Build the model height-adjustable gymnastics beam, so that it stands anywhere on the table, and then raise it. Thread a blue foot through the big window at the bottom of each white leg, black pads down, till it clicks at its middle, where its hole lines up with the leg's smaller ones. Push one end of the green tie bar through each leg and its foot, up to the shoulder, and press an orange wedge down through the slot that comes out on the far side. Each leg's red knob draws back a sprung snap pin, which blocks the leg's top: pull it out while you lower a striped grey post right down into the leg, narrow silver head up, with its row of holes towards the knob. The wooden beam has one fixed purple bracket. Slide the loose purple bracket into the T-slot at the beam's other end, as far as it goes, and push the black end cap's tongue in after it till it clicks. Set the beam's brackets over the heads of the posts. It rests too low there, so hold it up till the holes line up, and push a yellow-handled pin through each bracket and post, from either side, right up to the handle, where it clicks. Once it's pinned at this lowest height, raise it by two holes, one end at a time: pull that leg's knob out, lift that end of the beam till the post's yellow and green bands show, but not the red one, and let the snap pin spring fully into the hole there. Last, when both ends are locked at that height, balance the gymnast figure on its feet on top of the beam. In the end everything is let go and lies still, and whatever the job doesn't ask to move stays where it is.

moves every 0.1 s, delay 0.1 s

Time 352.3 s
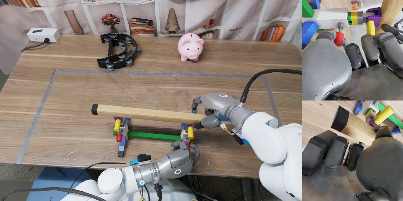C557 R531645325474597500489497401027e602623223 L527670312533543584586449492019e399634233

R498491501501499497490e511486515
R498493501
R499495500
R499497500
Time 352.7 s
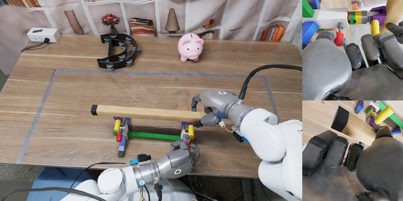C557 R530642326477597500490497401027e604620227 L527670312533543584586449492019e399634233

R500498500
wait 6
L500500500500500500514
L500500501
L500500501500500500515
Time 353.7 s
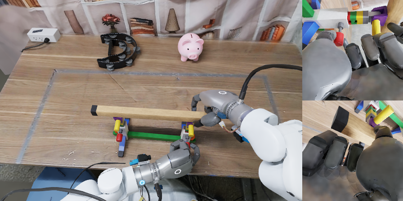C557 R530642325477597500490498401027e605620227 L527670312533543584586449492022e399634233

L500500501500500500507
Re505493503
Re505493503
R500501500
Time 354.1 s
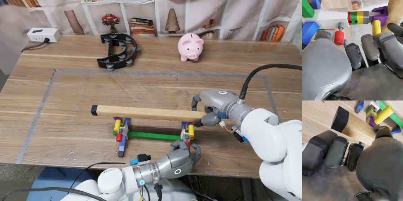C557 R530642326477597500490498401027e605619227 L527670312533543584586449493032e399634233

R500503500500500502490
R500504500
R502506500499501502490
R502506500
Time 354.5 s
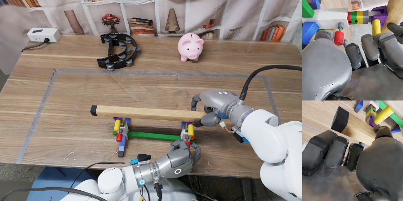C557 R530642326475597501490499400027e605619226 L527670312533543584586449492032e399634233

R502507500499501502490
R502507500
R502507499500500502490
R502506500
